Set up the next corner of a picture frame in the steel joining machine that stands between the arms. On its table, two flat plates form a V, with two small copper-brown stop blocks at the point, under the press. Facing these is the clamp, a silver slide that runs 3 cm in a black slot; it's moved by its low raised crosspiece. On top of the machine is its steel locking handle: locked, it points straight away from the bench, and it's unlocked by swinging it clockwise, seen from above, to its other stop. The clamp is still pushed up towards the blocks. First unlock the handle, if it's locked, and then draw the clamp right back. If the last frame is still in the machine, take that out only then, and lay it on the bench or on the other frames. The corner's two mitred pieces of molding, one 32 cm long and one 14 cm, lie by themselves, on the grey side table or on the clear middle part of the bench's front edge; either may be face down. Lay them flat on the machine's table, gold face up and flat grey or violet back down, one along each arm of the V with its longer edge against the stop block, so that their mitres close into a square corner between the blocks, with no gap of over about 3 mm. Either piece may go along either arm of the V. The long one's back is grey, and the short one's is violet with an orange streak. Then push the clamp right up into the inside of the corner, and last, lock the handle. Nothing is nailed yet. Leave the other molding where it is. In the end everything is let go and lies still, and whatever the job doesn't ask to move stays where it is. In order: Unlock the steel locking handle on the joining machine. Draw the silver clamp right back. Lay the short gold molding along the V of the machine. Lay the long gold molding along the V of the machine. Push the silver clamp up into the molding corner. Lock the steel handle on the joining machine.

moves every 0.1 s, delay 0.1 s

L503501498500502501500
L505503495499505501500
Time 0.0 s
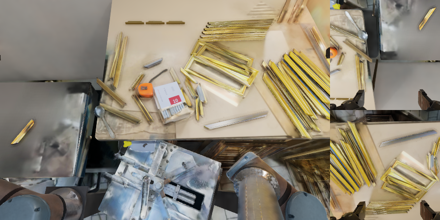C566 R616584325501588548400501500087 L391584324501587550400501500088

L519510483497517504500
L532516471496528507500
L551525454494544511500
L564531442493556514500
L574536432493565517500
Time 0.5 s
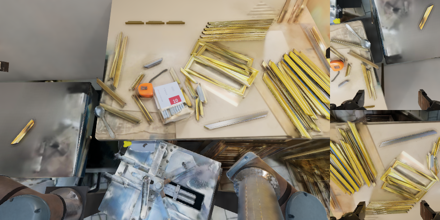C566 R616584325501588548400501500087 L401589316508589545404495527088

L578540427493571518500
L580541424494574518500
L580542423495575518500
L580542422496576518460
L580542422497576517460
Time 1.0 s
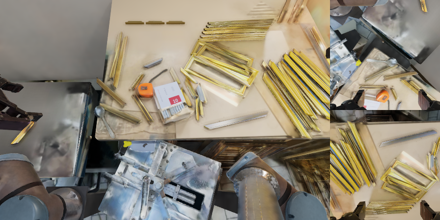C566 R616584325501588548400501500087 L423599296518594530444485581088

L580542422499577517460
L580542422499577516490
L580541422500577516460
L581541422500577515473
L581542421500577515487
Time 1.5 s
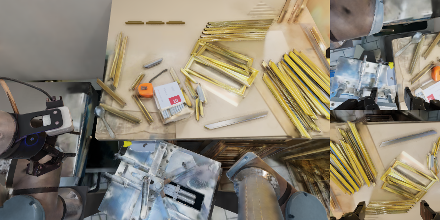C566 R616584325501588548400501500087 L450613270518598511531484594048

L582542421501577514487
L581542421501577514494
L581542421501577514500
L574539428501571512500
L568536434501566511500
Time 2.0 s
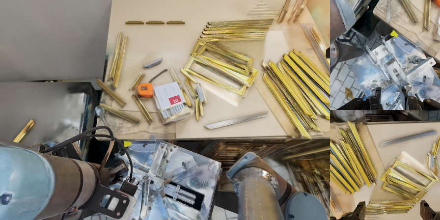C566 R616584325501588548400501500087 L475625247507600501591493542034

L552527450500550508500
L538520463500536506500
L523512477500522504500
L513507487500512502500
L507503493500506501500
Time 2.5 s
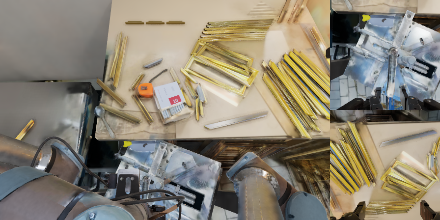C566 R616584325501588548400501500087 L487632235501600500600499501034

L504501497
L502500498
hold
hold
hold
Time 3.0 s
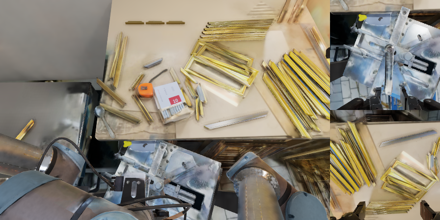C566 R616584325501588548400501500087 L488632233500600500600500497034

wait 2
R497503497500498500500 L500503500
R495506495499496499500 L500506501
R482520482497484497500 L499518501
R469533469495474495500 L498530501500501500500
R454550454494461493500 L497540501500502500500
R443563442493451491500 L497546502
R435571435492444489500 L497542502
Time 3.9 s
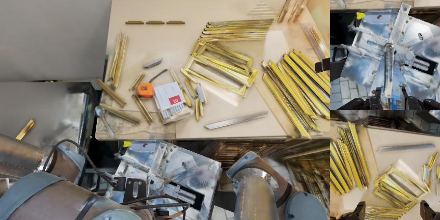C566 R607593317494590543403505476087 L488639233500600500600500496034

R431576430492440488500 L497536501500502500500
R429579428493438488500 L496525501500503501500
R428580426494437487500 L495516501500505501500
R428581426494436487500 L487509503500517501500
R429581426495435487500 L479505505500529500500
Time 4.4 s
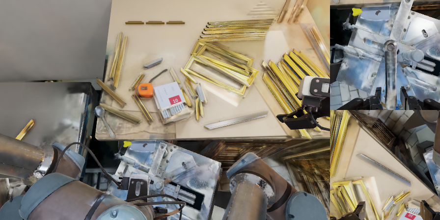C566 R588614298484594530432511427087 L488648234500600500600500493034

R430581426496435487500 L467502511500547500500
R431580425496435487500 L458501518500561500500
R433578427497436488460 L455501527500572500500
R434576428498437488460 L455501535500579500500
R436574430499438488460 L461502544501582500500
